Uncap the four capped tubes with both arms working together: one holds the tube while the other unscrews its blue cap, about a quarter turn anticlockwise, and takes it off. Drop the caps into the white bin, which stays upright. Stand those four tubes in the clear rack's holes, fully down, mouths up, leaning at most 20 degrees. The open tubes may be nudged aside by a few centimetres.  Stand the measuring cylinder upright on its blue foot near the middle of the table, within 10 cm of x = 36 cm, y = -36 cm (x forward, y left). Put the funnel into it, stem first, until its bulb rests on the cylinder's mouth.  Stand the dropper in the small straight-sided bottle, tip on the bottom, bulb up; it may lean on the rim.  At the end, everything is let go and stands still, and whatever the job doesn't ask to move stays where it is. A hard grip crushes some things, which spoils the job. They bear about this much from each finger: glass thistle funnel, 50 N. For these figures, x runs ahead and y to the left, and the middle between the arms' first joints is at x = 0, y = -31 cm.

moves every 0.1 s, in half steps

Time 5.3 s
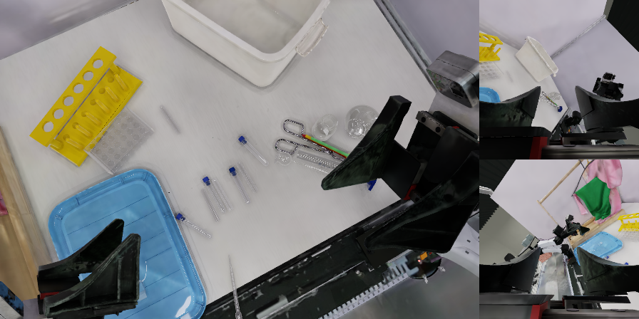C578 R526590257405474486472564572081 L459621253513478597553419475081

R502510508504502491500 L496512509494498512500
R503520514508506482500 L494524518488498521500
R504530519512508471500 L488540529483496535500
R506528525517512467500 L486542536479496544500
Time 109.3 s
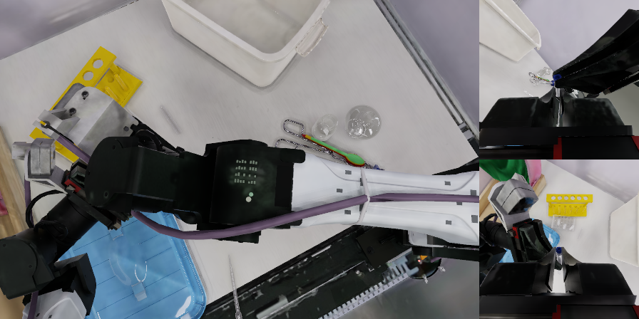C578 R461624278431558543553500585011 L470630275573488568533419451011

L502498498500502500490
R502500502491492506490 L500498498500502500490
R502498502480484513490 L500498498500502500490
R502498498470474521490
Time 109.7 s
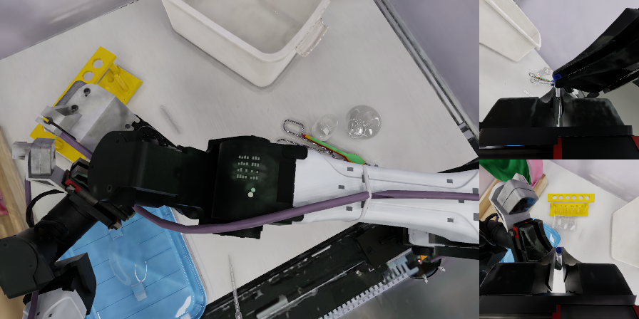C578 R461625278428558538550505586011 L470630275573488568533419451011

R501496496463466527490
R501494494459464528490 L500494498
R499496494459462528490 L500496498
R501498494459462528490
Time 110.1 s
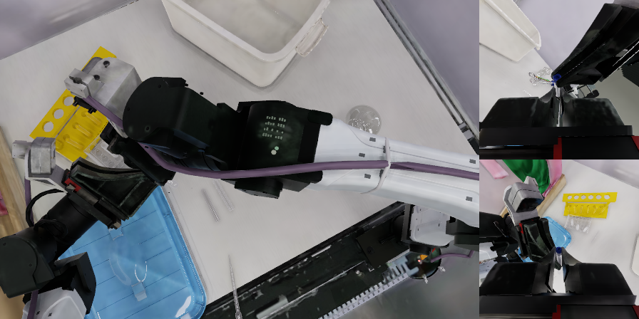C578 R461624278417554515535528590011 L470630275573488567532419451011

R501498494460462530490
R501498494460464530490
R501498494460464530490
R501498496462464529490
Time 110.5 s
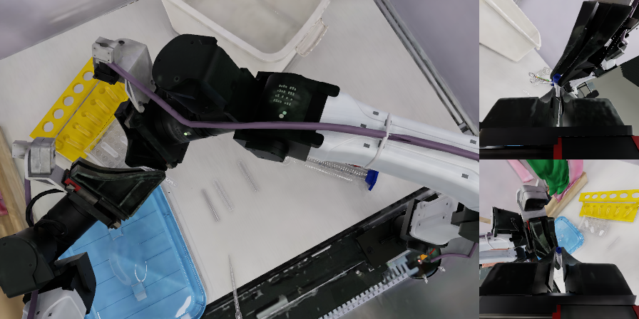C578 R460624278411544492516550585011 L470630275573488567532419451011

R501498496462462531490
R501498496460462532490
R500500498460462532490
R500502498460462532490
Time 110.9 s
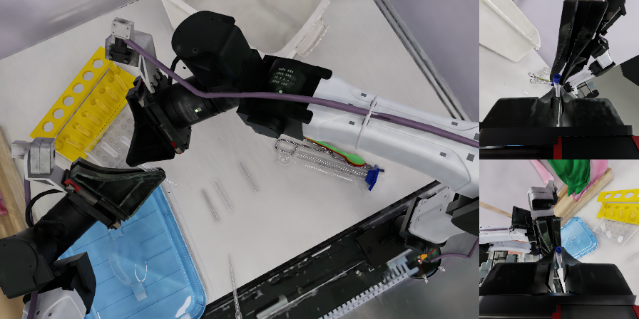C578 R460624278409528470496567574011 L470629275573488567532419450011

R500502498460462532490
R498500500462464531490
R498498500464466529490
R498498500467468526490
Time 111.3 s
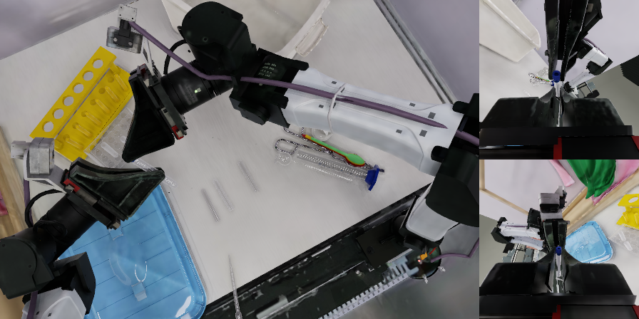C578 R458623279412508454476578558011 L470629275573488567532419450011

R500500500468470522490
R504494499472470521490
R506490501476472520490
R507486503478476519490
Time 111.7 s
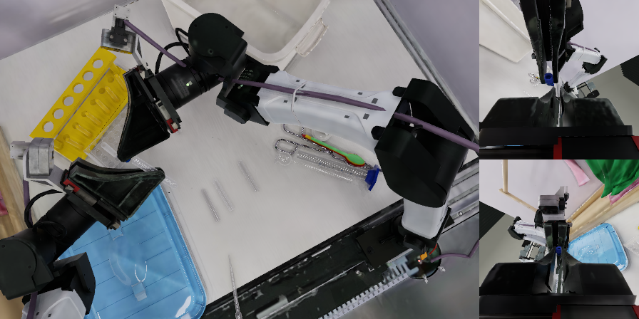C578 R456625279418493443464583542011 L470629275573488567532420450011

R505478505480478521490
R506470507482480521490
R506470509482480521490
R510476508487486515490
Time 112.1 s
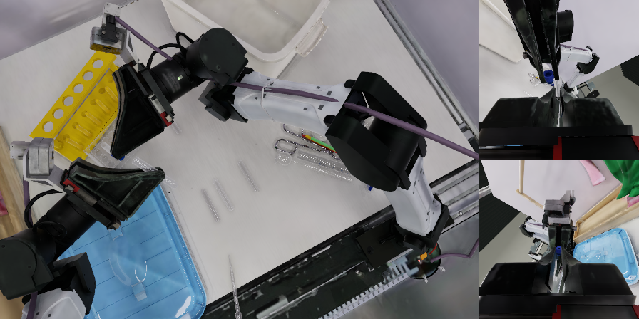C578 R454623279425480436453583529011 L470629275573488567532420450011

R514484507492492510490
R515490505
R512490508
R509496510
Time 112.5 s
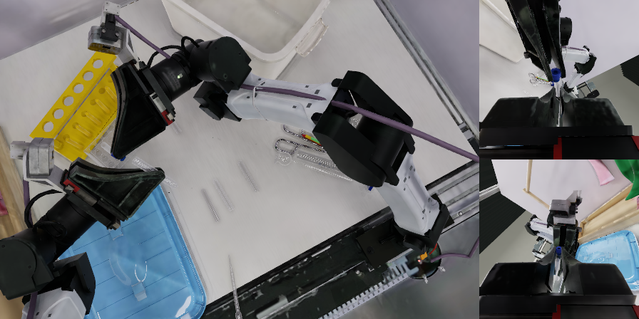C578 R455621279428476435449582525011 L470629275573488567532420450011

R505500511
R503502512
R502502508
hold
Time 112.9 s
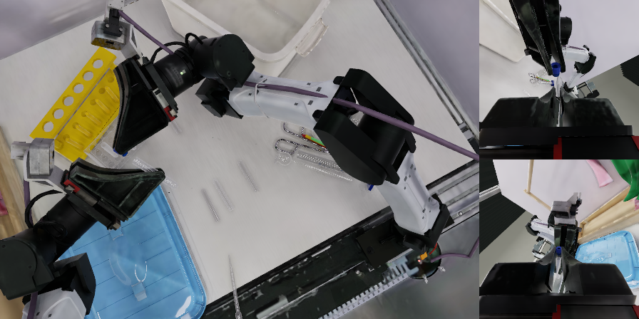C578 R456621280428476435449582526011 L470629275573488567532419450011

hold
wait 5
R509500512505510497490 L487508507504490509490
R520498526509518496490 L474514512508482519490
R537494545517530492490 L459524518513474530490
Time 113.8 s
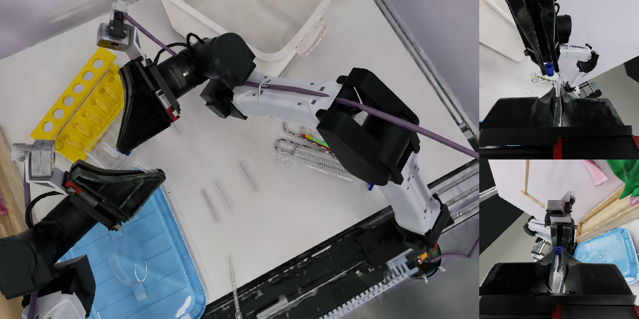C578 R457624282425479438453584528011 L470630275572490568537422449011

R550474556526538496490 L446528525515466538490
R558466565534542498490 L433536532515460540490
R558472567536544498490 L428542535516458542490
R553494572537544493490 L426544535516456544490
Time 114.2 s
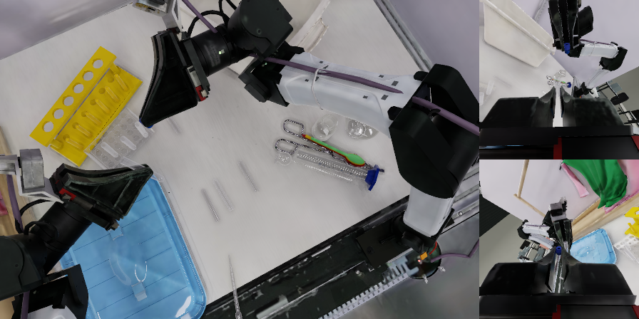C578 R467617291414487450460578549011 L463633277563496578557435450011

R552516576536544488490 L426542535516456544490
R535526556526532488490 L442528526512466534490
R539530555527528486490 L440522526514468534490
R545530555529528485490 L436520527514466536490
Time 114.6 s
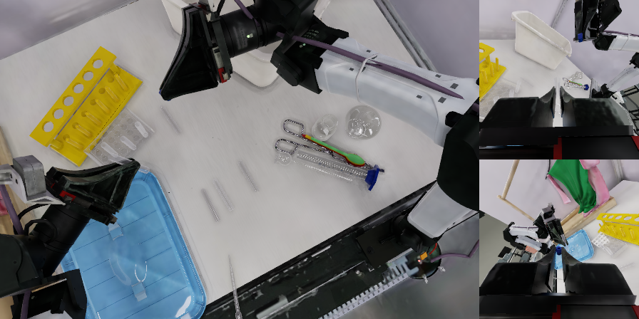C578 R473618301407497463472571565011 L456638281551500586574449456011

R541526544526522486490 L443516521513470528490
R551518552532524487490 L441516522513468530490
R555516553535522484490 L437514523516466533490
R546514541530516487490 L443508521515470529490
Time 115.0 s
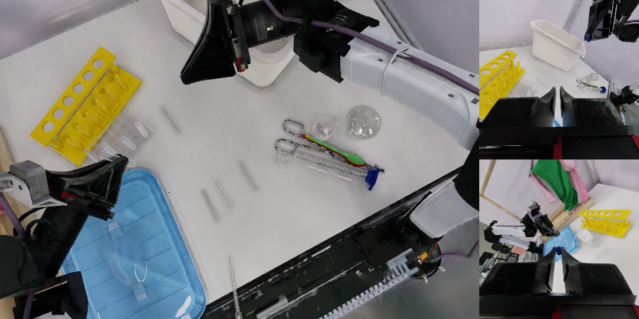C578 R480622310404508475485564575011 L450641283540503592585461464011

R550510550535516484490 L439508522516468533490
R555506553539514483490 L434506525518468535490
R546500541536510486490 L442504524517472531490
R553506545537510481490 L438508524518470533490
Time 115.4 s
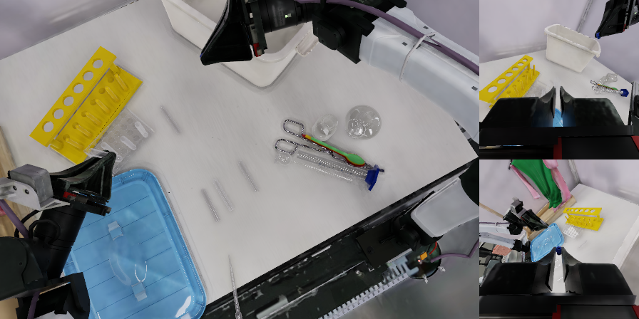C578 R487625319403519485497554584011 L444643285529503596593475473011

R558514546538510477490 L436512525521466536490
R547508536534508480490 L443508521519470530490
R553516543535508475490 L445514521520468534490
R556528547534508470490 L447516520523466538490
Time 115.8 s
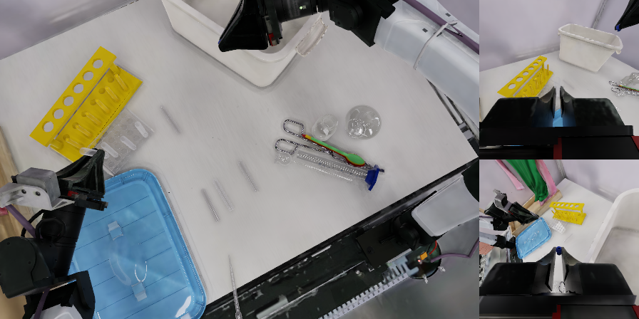C578 R494628326405531494507540591011 L437648287516502599598490485011

R545522535527506475490 L457508518522472532490
R549532544528506471490 L471516515516478527490
R550552546526508463490 L476510512516480523490
R554560555527510457490 L482528510508486517490
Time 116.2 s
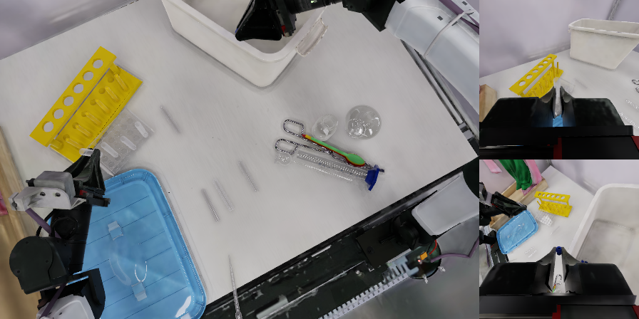C578 R500631333410543503515525596011 L434654288507501600600502493011

R556560557527510455490 L488544509500490508490
R546548541520506463490 L488532509499492504490
R541544534517506465490 L489522507500494502490
R535536529514506470490 L493516506502496502490
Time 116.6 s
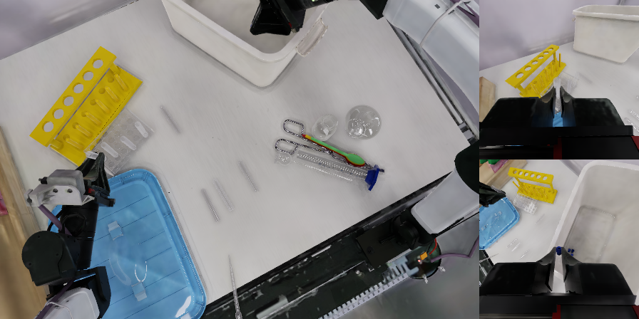C578 R507638339420558512523512596011 L433661288504506600600503496011

R531532530512506473490 L495518505500498500490
R527526527511506477490 L495518505
R522522524510504479490 L497514505500498500490
R519518518508504482490 L495512505
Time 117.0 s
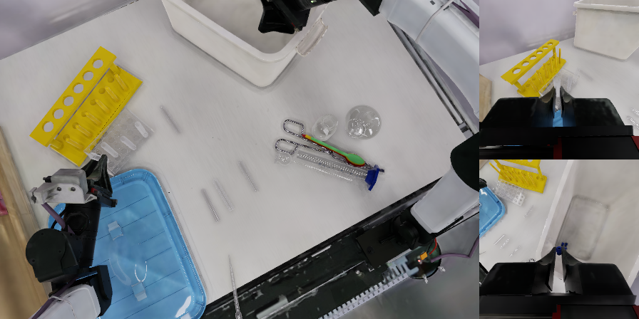C578 R510642343427566518528505596011 L433665288504509600600502496011

R514514517507502484490 L497512505500498500490
R514514515505502487490 L497512505
R509510510504500489490 L497508505
R505508505503500493490 L497510505502498500490
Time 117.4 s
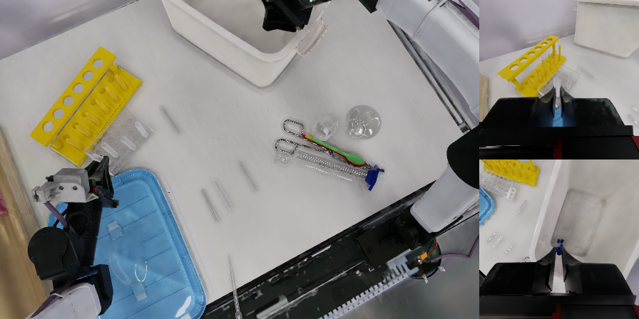C578 R512644345432570521530501595011 L433668288504511599600501496011

L495510505
L495502505
L495498505
L495492505505498503490
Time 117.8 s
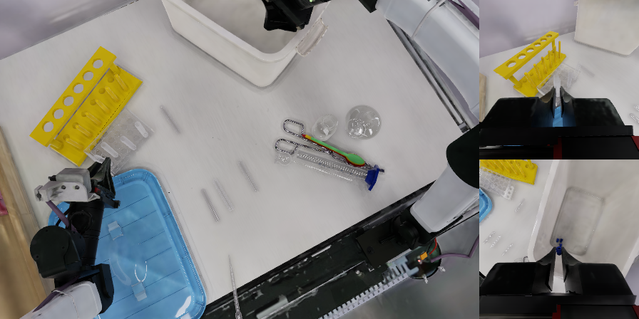C578 R513644345432571521530500595011 L433670288504512599600500496011

L495490505507498503490
L495492505505498503490
L495492505504498501490
R496498499 L495492505
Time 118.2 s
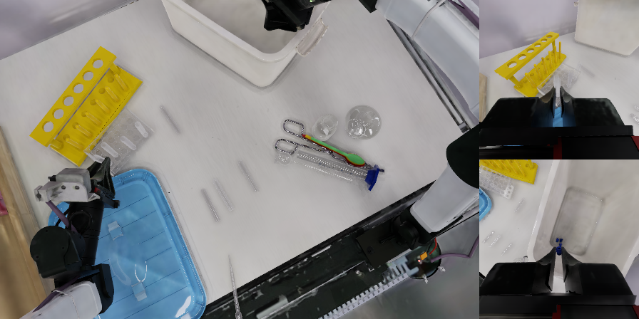C578 R513644345433571521530500596011 L433669288504512599600501496011

L497492505
L497494505
L499496504
hold
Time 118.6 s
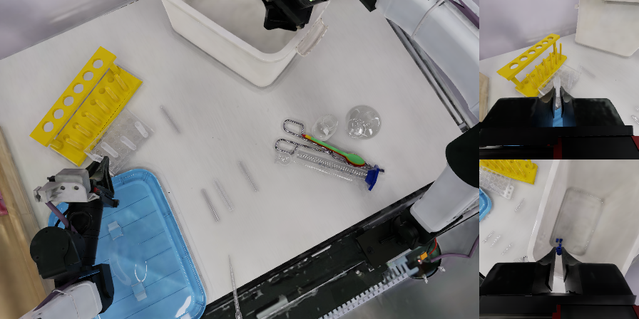C578 R513644346433571521530500596011 L432669288503511599600501497011

hold
L501498504
L501498504
hold
L500496502
L500496502
L500496502
L500496502
R500500500500500500524 L502500502
R500500500500500500524 L505502497
R514484478499502494521 L505506497
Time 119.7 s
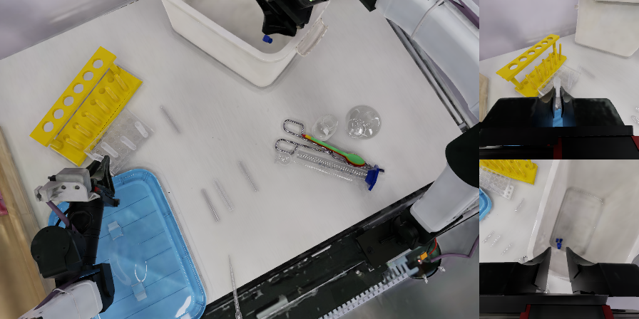C578 R513644346433571521530500596033 L433669289503510599600501497011

R527466457495502487500 L503510495498500498490
R530462452495502487500 L501512494
R539454438498504484500 L501512494
R549454425500504482500 L501514494
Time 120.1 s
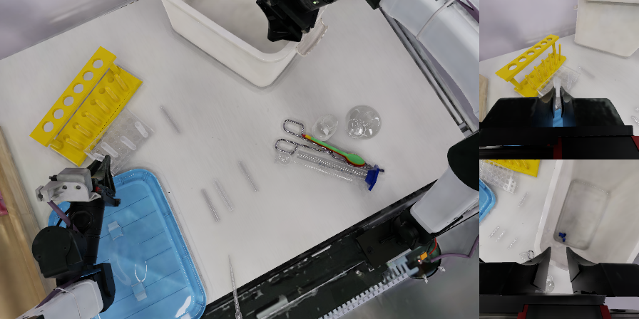C578 R516641340437575519530502595034 L433669289503510599600501496011

R558456413499506478500 L501516494
R565480407497506476500 L500516492496500499490
R570508404492506473500 L500514492
R572530403489508470500 L500512492496500499490
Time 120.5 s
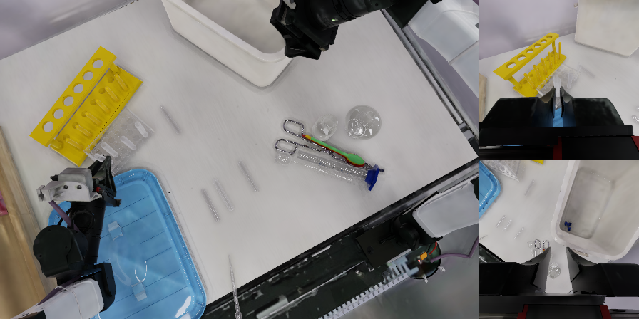C578 R522636328444580519530498595034 L433670289503511599600501496011

R570542410489508470500 L500514492
R566546413491508471500 L501516494
R565548417493510471500 L501518494493500497490
R564552422494510473500 L501518494493500497490
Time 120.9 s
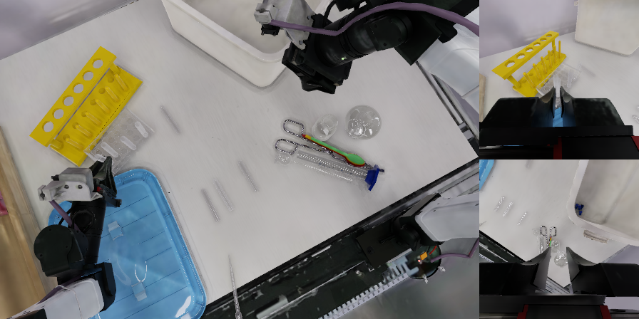C578 R530642315455588516531499595034 L433671289503512599600501496011

R561556427496510472500 L499516494493500497490
R562562428494510473500 L499518494493500497490
R559564433496508472500 L499522496493500497490
R555566436496508474500 L499524496493500497490
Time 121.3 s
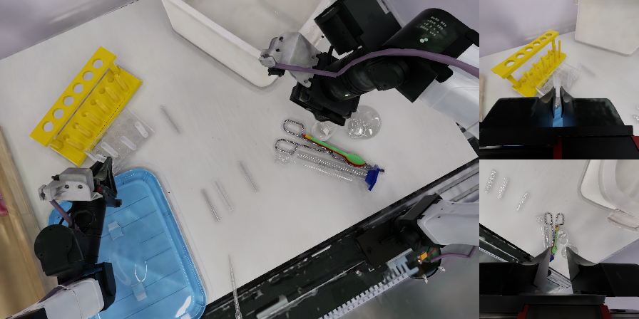C578 R536650306464593513531499595034 L433671289503512599600501496011

R554568438498508474500 L499524496493500497490
R551572443499508476500 L500518498493500497490
R546574450500508475500 L498514500
R545574455501508477500 L498514500
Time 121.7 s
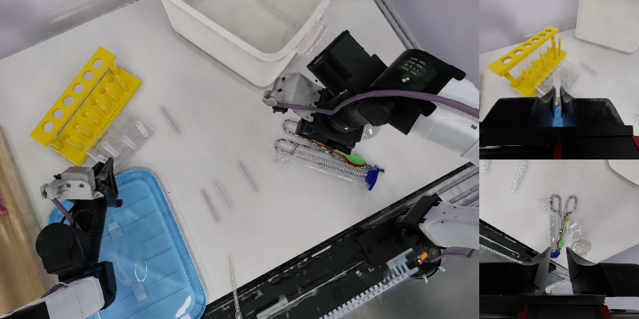C578 R543660295476597508531500595034 L433673289504514599600500496011

R539574462501508477500 L500518498493500497490
R534568470502508481500 L499520496493500497490
R528560479504508483500 L499516496
R525552484505508487500 L500516498
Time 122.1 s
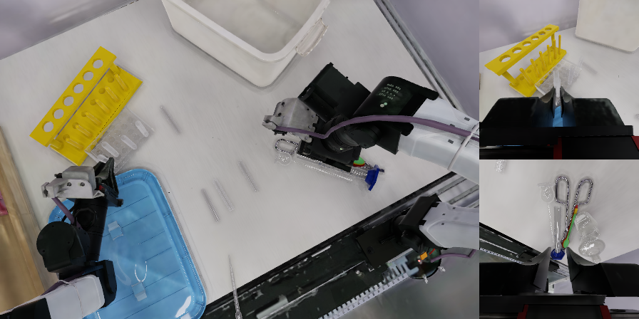C578 R547670289487599506532498595034 L433674289504515599600500496011

R522544487503506487500 L499516496
R519534492504506489500 L500512498
R517532494502506489500 L500510498
R518534496502504489500 L500508498
